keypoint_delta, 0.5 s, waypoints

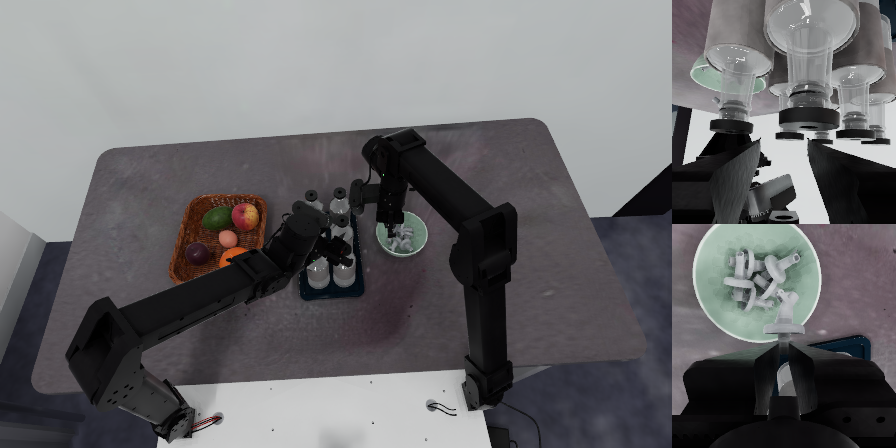R 115 797 477, 1 100 -8, -10 -7 -99, 7. L -15 747 424, 48 56 67, -83 4 55, 40. Camera 920, -1 86 51, 100 1 0

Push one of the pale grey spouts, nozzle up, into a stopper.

R483444495466497499446496523 L501502411494437536509372552
